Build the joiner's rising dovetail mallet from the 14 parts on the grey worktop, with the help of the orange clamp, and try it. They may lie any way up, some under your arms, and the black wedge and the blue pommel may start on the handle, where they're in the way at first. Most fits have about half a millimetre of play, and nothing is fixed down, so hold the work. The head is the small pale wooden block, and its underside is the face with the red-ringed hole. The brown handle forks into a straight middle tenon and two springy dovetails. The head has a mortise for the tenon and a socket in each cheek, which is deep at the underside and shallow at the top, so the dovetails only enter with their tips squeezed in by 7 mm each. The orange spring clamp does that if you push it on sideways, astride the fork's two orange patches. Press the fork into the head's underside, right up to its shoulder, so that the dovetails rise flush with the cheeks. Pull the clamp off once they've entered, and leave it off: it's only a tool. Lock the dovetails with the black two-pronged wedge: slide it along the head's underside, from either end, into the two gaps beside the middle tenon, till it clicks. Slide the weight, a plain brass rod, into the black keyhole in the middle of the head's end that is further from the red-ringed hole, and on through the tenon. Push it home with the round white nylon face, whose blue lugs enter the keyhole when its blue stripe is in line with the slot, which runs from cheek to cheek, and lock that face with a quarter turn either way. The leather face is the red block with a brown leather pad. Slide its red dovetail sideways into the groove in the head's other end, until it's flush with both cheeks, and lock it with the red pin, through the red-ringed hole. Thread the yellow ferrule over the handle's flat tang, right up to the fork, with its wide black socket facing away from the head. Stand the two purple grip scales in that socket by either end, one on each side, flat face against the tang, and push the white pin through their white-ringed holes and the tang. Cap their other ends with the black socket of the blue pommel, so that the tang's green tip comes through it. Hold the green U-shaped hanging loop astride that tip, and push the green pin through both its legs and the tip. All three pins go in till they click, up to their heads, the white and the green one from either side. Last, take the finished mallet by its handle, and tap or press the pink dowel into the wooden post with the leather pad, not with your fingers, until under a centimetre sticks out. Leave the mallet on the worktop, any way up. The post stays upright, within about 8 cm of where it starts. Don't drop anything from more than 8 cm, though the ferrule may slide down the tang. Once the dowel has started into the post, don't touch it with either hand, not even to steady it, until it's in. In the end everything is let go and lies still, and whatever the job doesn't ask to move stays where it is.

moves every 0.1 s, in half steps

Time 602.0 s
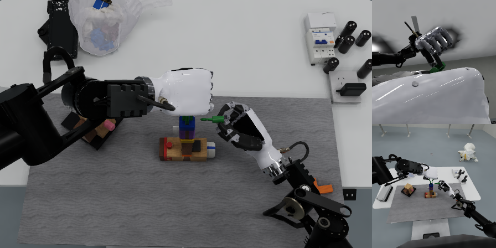C568 R515679324435425510501512599013e583681237 L499669330502599517600499499035e418612274

R488504499e482510496
R494504501 Le506486499
R496504500 Le506486499
L502494502
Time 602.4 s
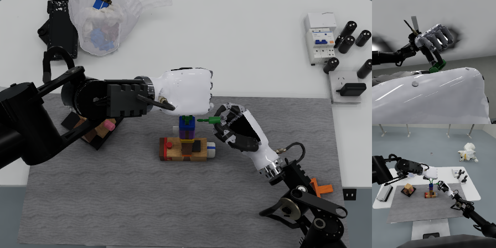C568 R514680324436424510501513599013e581682236 L499669330502598517600498499035e418611274

hold
L498504498
L498504498
hold
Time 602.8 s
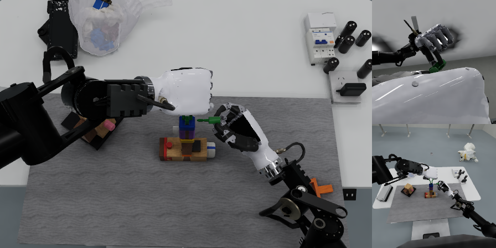C568 R514680324436424510501513599013e581682236 L499669330502599517600499499035e418611274

hold
hold
L500508502
L500516502
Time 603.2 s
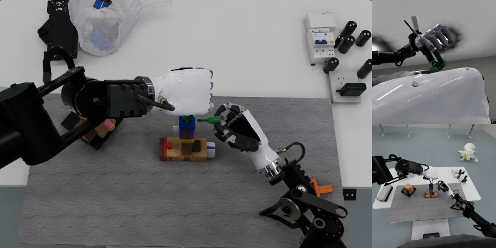C568 R514680324436424510501513599013e581682236 L499669330502598518600498499035e419611274

L500518502
L500518500
L500516500
L500514500
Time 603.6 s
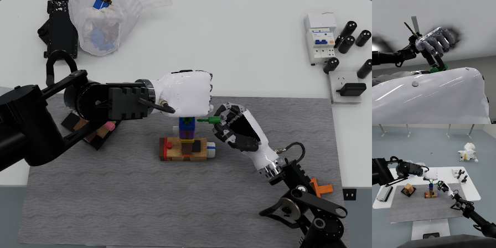C568 R514680324436424510501513599013e581682236 L499672330502598518600498499035e419612275

L500514500
L500514500
L500514498e506498501
L500510498e506494501
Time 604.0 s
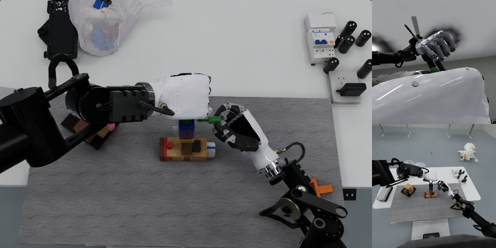C568 R514680324436424510501513599013e581682236 L499675330501599517600499499035e419613275

hold
hold
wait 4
R492500501 L500498502496500500490
R486500503
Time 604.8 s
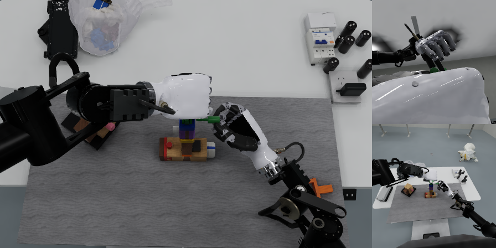C568 R514680324436424510501513599013e580682236 L499675330502599516600499499035e420612275

R486500501
R492500501
hold
R494500501
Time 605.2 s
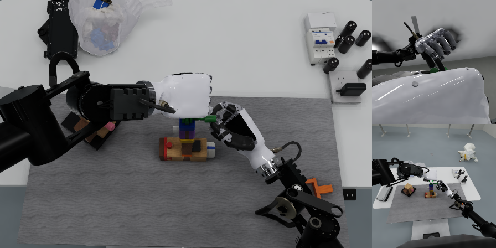C568 R512679325436424510501512599013e579683237 L499675330501599516600499499035e420612275

R490502499
R488502499
R488502499
R490500499
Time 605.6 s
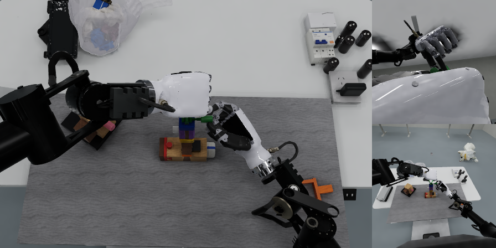C568 R510679324436424510501512599013e578683237 L499675331501599516600499499035e420612275

R490500499
R494500501 Le504490500
Le504490500
hold
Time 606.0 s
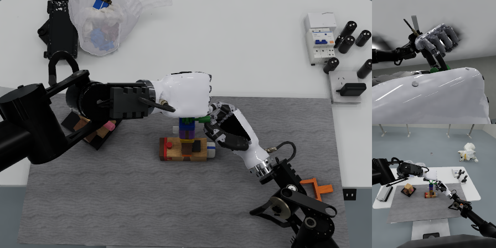C568 R509679324436424510501512599013e578683237 L499675330501599516600499499035e421611275

hold
hold
hold
R492502501498504504491
R484502499499506508491
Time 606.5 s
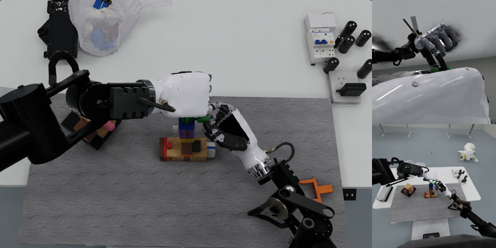C568 R508679324436424511502513599013e577683237 L499675331501599516600499499035e421611275

R480502496 L506498495
R481500494500498500491 L509496493498502498490
R483500492 L513496491
R481502492502496498491 L517494490500504496490
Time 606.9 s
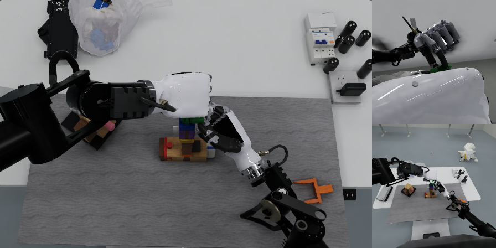C568 R506679324438422512503513599013e575684237 L499675330501599515600499500035e421611275

R479502490502494500491 L519492490500504496490
R473502486500492498491 L523490488499504494490
R475502486500492498491 L523490486499504494490
R475502486500492498491 L523492486499506494490
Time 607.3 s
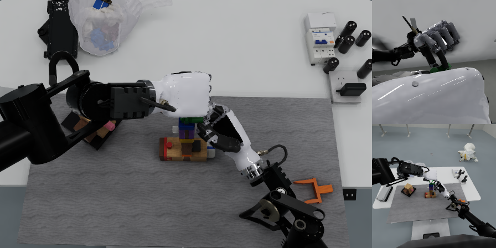C568 R505679324438422512503512599013e574684237 L499675330501599515600499500035e421611275

R483502490500494498491 L519494488500504496490
R487502493 L515494493
R489502495498496500491 L511496493
R494502497 L510498495500502498490
R496502498 L506498497
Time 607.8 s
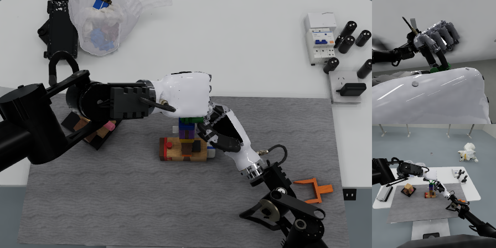C568 R505679324439422512503513599013e574684237 L499675330501599516600499500035e421611275

R500500500500500500491 L502500498
R502500502 L500500500500500500490
Le506490499
hold
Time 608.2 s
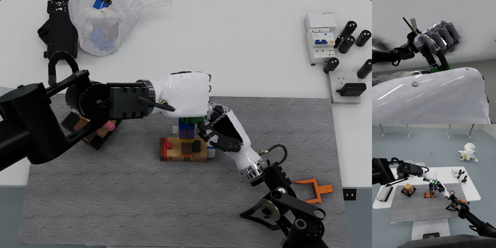C568 R505679324439422512503513599013e574684237 L499675330501599515600499500035e421610275

hold
hold
hold
R502500500500500500514
R502500500500500500511
